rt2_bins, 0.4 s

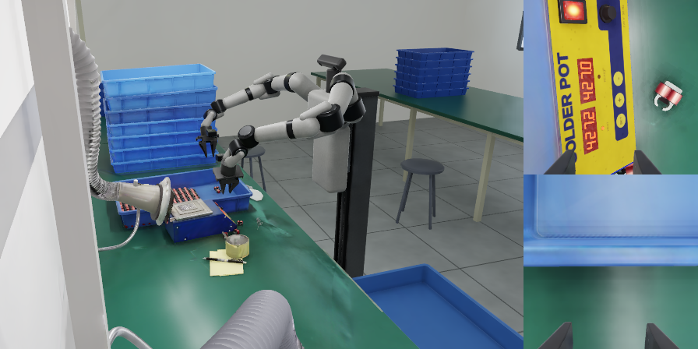R 420 -389 137, -1 41 -91, 100 4 1, 30. L 477 121 156, 1 -34 -94, -100 -1 -1, 24. Camera 890 1714 818, -31 -89 -34, -94 33 0

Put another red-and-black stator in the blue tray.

0 128 128 128 128 128 128 168 152 195 99 127 126 94 180
